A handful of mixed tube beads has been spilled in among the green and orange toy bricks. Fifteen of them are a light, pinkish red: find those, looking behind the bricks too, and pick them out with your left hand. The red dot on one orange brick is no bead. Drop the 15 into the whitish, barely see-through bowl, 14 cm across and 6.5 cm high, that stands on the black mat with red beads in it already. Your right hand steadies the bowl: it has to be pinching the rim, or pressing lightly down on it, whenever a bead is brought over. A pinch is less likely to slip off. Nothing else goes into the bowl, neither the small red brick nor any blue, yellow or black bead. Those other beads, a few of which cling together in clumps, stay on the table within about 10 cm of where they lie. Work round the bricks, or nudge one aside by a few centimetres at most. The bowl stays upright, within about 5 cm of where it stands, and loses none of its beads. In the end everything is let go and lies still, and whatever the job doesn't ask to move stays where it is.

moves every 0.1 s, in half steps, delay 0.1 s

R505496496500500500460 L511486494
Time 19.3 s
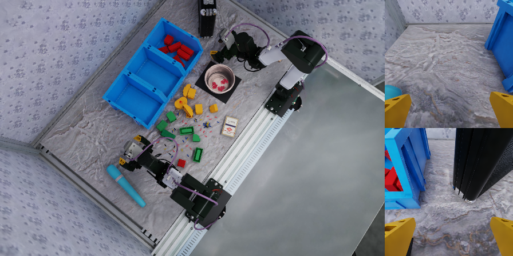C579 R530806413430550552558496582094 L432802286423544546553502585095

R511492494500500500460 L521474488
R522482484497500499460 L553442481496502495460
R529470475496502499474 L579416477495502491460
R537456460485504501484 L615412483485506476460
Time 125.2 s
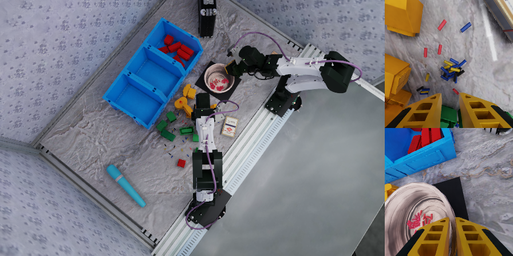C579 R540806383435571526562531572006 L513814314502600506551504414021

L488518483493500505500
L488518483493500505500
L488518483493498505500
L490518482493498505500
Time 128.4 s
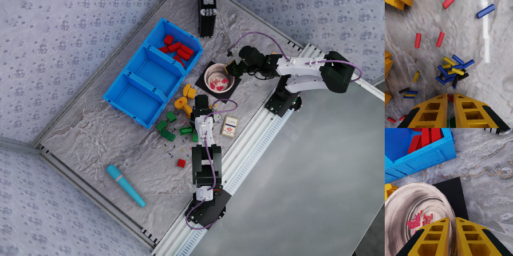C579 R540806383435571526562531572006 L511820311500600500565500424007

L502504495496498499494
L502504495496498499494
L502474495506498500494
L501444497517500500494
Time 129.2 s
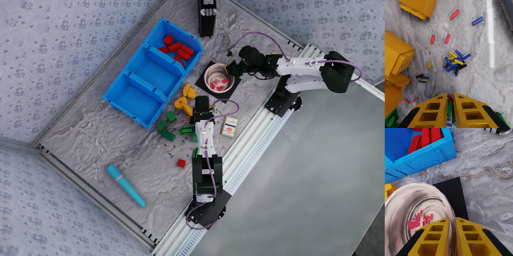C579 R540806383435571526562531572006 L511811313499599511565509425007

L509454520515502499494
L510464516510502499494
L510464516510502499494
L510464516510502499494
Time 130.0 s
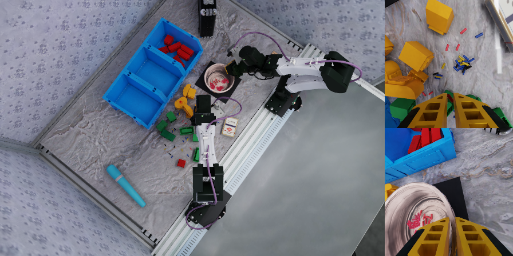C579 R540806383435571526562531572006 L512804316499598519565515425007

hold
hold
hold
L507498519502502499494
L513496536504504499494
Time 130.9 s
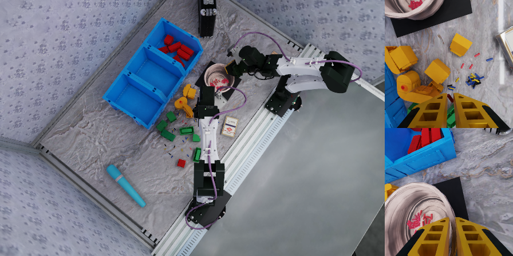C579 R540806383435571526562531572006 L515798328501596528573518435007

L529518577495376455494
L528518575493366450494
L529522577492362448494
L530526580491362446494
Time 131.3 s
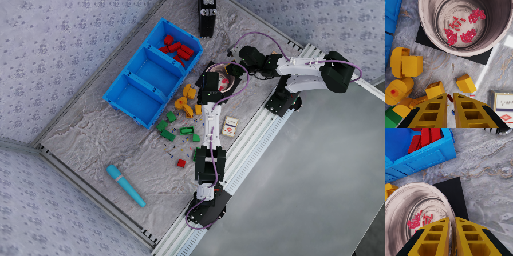C579 R540806383435571526562531572006 L520796343504595531599501486007

L534532592495384451494
L536536602498406458494
L534544596498440471494
L530552585500466483494
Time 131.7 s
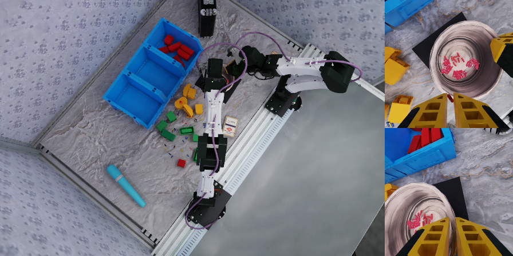C579 R540806383435571526562531572006 L525795359507593537590478538007

L519562555495484491494
L512566534492492496494
L504558518493496498494
L501548508494498500494
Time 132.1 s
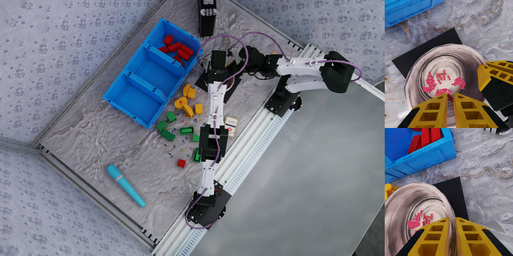C579 R540806383435571526562531572006 L528798368509592539584472547007

L500540506
L500540506
L500540506
L500540506
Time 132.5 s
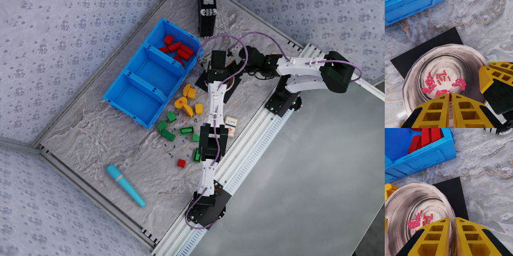C579 R540806383435571526562531572006 L528799368509592538584472547003

L500536506
L501524508
L501506508
L501496508
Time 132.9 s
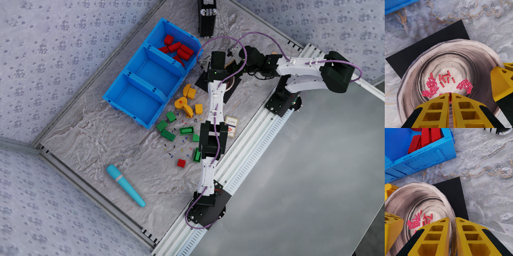C579 R540806383435571526562531572006 L528805367508594534584475549003

L501492508
L500494506
L499494504
L501496502
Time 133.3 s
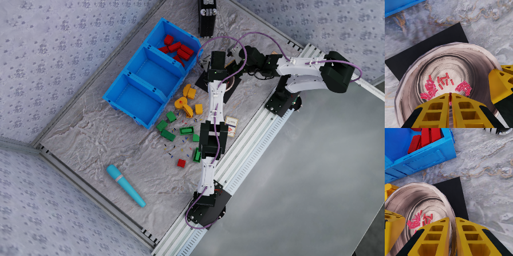C579 R540806383435571526562531572006 L528804368508593536584474548003

hold
hold
hold
hold
L498496501
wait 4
L499496498500500500514
L499494498500500500508
L497482491500500500505
L496468482502500499500
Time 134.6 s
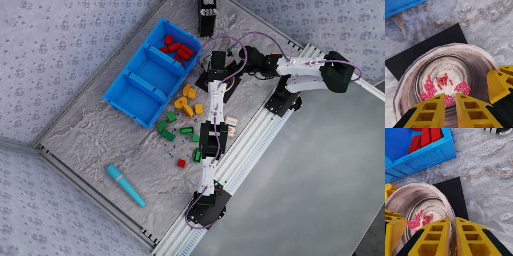C579 R540806383435571526562531572006 L529804369508593536584474548011

L491446444501508504512
L484426406501518510512
L477424364498540520507
L474434348497558529500
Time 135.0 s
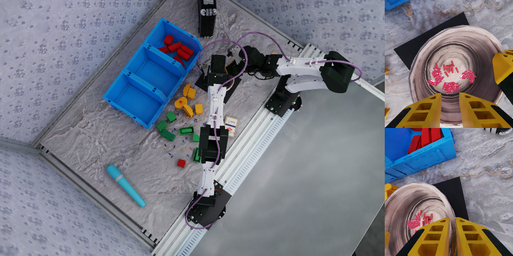C579 R540806383435571526562531572006 L528800360508594534586476545021

L471486340488570532500
L469534339477574536500
L472580366466560529500
L474600390461544522500
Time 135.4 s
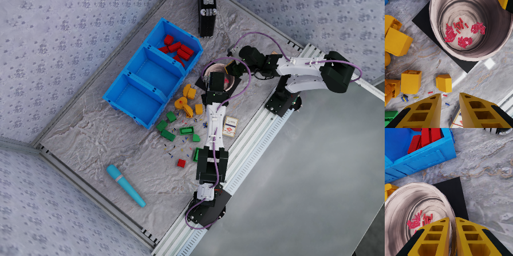C579 R540806383435571526562531572006 L525797337507596527598488518021

L479596423463528515500
L483596440464516513500
L485590457467510509500
L485580458471506508500
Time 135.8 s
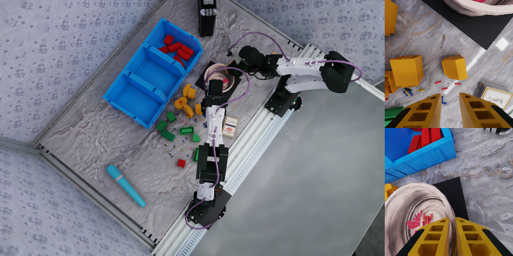C579 R540806383435571526562531572006 L524808329504599513600495505021

L487552464479504507500
L487532469485504505500
L487524470487502505500
L487524470487502505500
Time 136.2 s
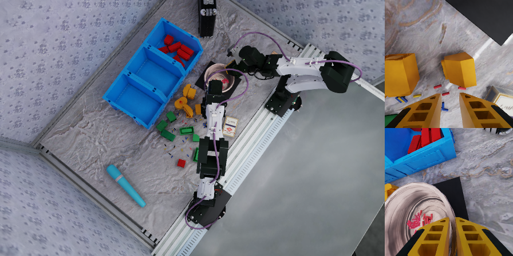C579 R540806383435571526562531572006 L524813328503600508600496504021

L487524470487502505500
L487524470487502505500
L490524472489502504500
L492518477491502503500
L495508487494502502500
L498502494
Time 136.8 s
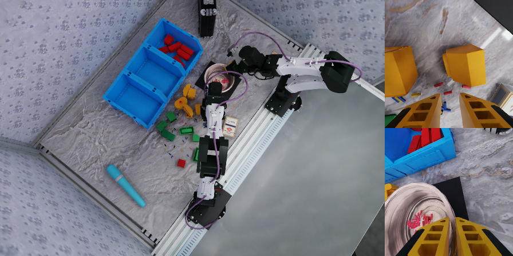C579 R540806383435571526562531572006 L523816325502600504600498503021

L498500494
L501500496
L501500496
L501500496
L499498496
L499498496
L501500496
hold
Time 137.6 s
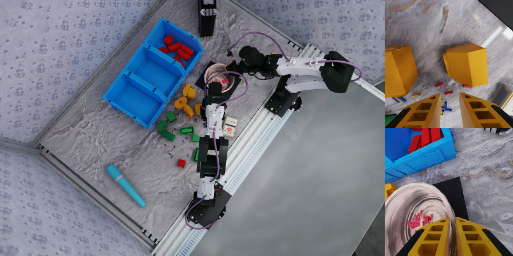C579 R540806383435571526562531572006 L523816325502600503600498502021

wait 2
L497508492496504501500
L496516489494508502500
L498522488492508501500
L497524491492506501500
L498520494494504500500
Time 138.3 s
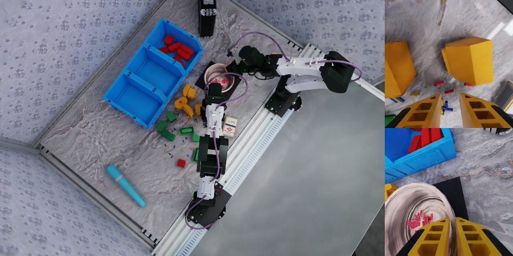C579 R540806383435571526562531572006 L523818323501600501600499500021

L498516494494502500500
L499510496
L497506499
L497504499
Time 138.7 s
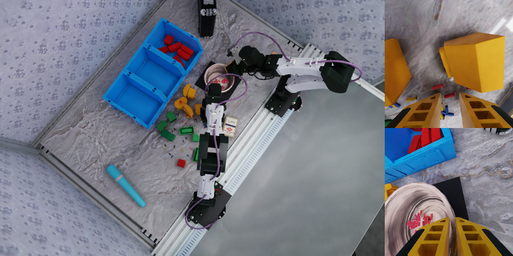C579 R540806383435571526562531572006 L523820323501600498600499498021

L497504499
L497504499
L497504499
L497504499
L497504499
L497504499498500501479
L497504499498500501479
L500504500498500501490
L500504500498500501490
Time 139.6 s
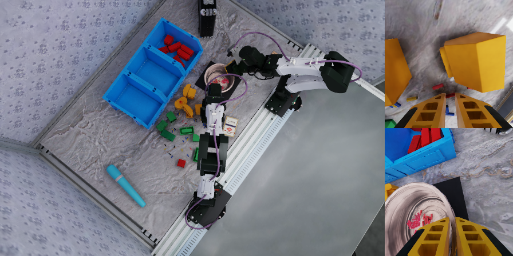C579 R540806383435571526562531572006 L523820322501600498600499498011

L500504500498500501490
L498474501508500499490
L499444503516500498490
L502404523531500498490
L506362547545500497490
L507376549543500495490
L506408540533500497490
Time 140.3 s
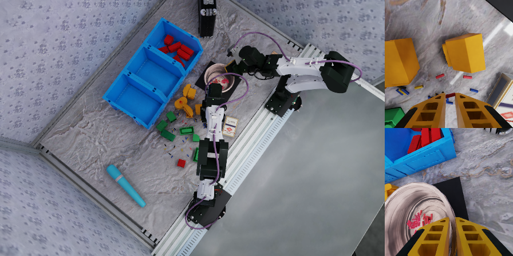C579 R540806383435571526562531572006 L523812324502600506600499498011

L504442528523500498490
L504458522516500498490
L504458522516500498490
L504458522516500498490
L504458522516500498490
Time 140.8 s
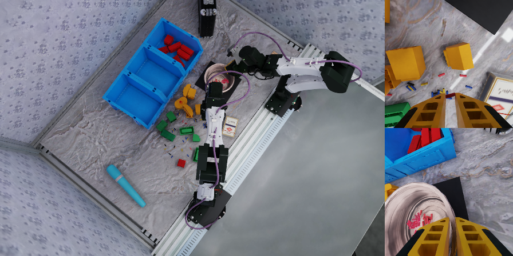C579 R540806383435571526562531572006 L523808325502599511600498498011

L503462520515500499490
L503476514510500499490
L503492508
L501504502
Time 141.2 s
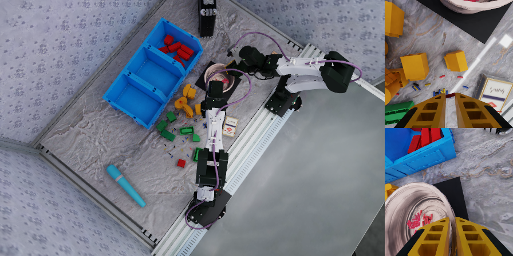C579 R540806383435571526562531572006 L523802328503598517600498498011

L501506502
L501506502
L501506502
L500506500
L502506499
L502506499
L502506499
L500506500
L500506500
L500506500
L500506500
L502506499
L502504499
L501504497
L501502515502500499490
L504498528
L509492567508482493490
L514482601514464486490
L519478627519434476490
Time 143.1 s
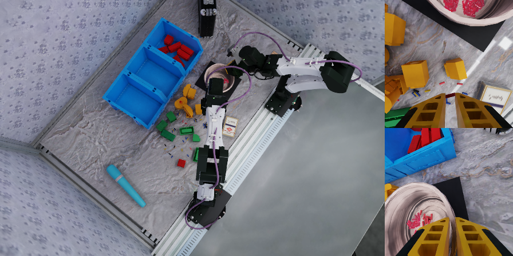C579 R540806383435571526562531572006 L523803331503598519600498499011

L523480636518412466490
L523488632516418462490
L522496624515430465490
L521508596510456475490
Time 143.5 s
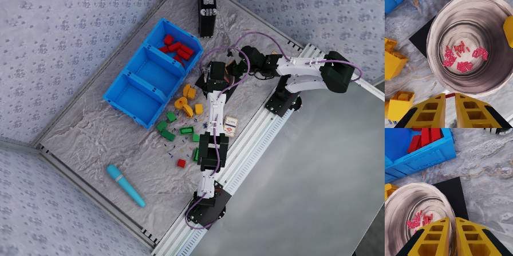C579 R540806383435571526562531572006 L526800354505595531593484534011

L518514583509474484490
L514520557505486490490
L510522539502492493490
L508514523502496493490
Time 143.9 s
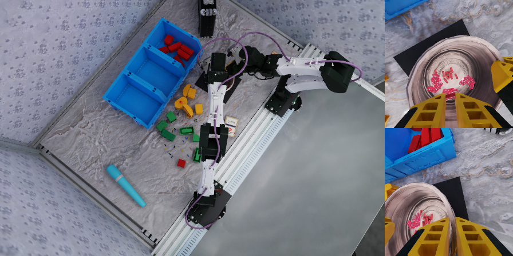C579 R540806383435571526562531572006 L528803366506593535586477546011

L508506516502498495490
L507500513
L507498513
L505498513
L507500513
L505498513
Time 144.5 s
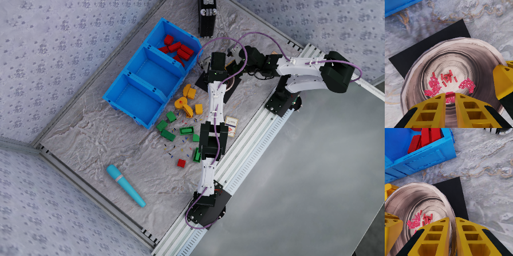C579 R540806383435571526562531572006 L528805367507594535585476547011

L503500509
L502502506
hold
hold
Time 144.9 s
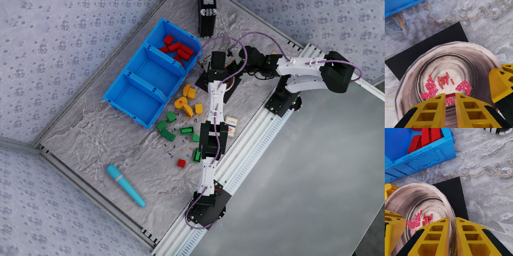C579 R540806383435571526562531572006 L529804368508593536584474547011

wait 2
L500498500500500500514
L499496498500500500507
L498482488500500500505
L494470477
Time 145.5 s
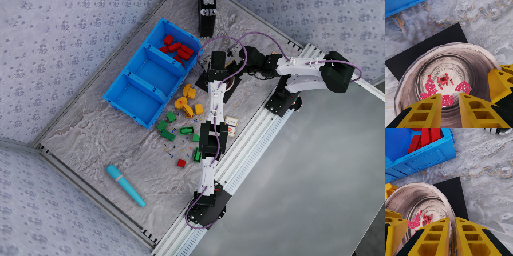C579 R540806383435571526562531572006 L529804368508593536584474547019

L488466449503528514500
L485462421501558527500
L481460411505592543500
L480458418510616552500
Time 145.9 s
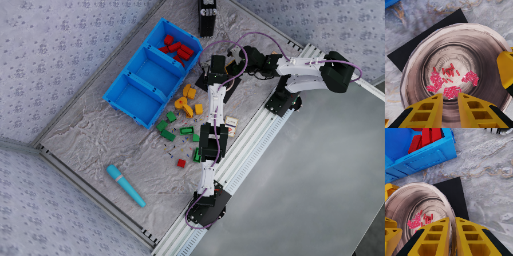C579 R540806383435571526562531572006 L528806363509594534589477540018

L479472427510630558500
L476484432509638562500
L474494433506640566500
L474498433506640566500
